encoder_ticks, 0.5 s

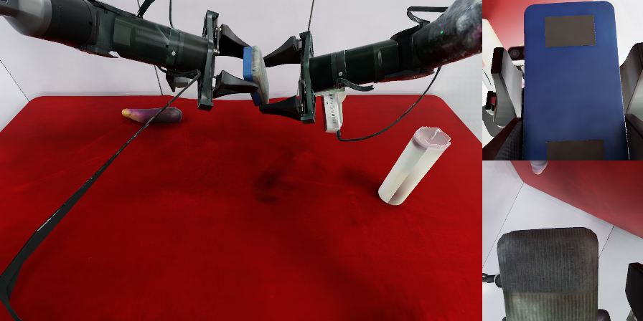R joints 5 113 -66 88 58 20, 404 -66 184, 25 90 -37, -88 5 -48, 89. L joints -20 114 -76 -87 53 -32, 384 -30 223, 15 -92 -35, 88 -4 48, 55. Camera -19 -14 441, 68 0 -74, -1 -100 0
2109,3333,1292,3046,2705,2281,89,1815,3346,1179,1061,2650,1679,55

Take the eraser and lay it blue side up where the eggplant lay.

2069,3302,1313,3012,2729,2284,90,1814,3343,1178,1067,2649,1686,15
